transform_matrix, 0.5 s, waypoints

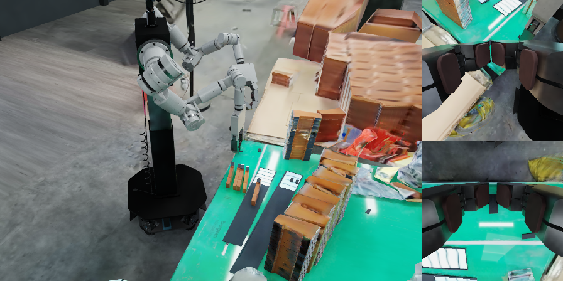R 423 -229 28, 0 0 -100, 52 85 0, 16. L 544 -55 197, 10 -65 -75, -97 -22 7, 13. Base. Camera -32 -1945 1313, 14 81 -56, 98 -17 0
right matrix: -0.855 0.519 0.000 0.423 0.519 0.855 0.000 -0.229 0.000 0.000 -1.000 0.028; gripper: 0.016
left matrix: 0.210 -0.973 0.098 0.544 -0.727 -0.222 -0.650 -0.055 0.654 0.065 -0.754 0.197; gripper: 0.013
base: 0.000 0.000 0.000

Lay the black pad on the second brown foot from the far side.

right matrix: -0.999 -0.013 -0.032 0.407 -0.013 1.000 -0.016 -0.309 0.032 -0.016 -0.999 0.104
left matrix: 0.211 -0.973 0.098 0.544 -0.727 -0.223 -0.650 -0.055 0.654 0.066 -0.754 0.196; gripper: 0.012
base: 0.000 0.000 0.001
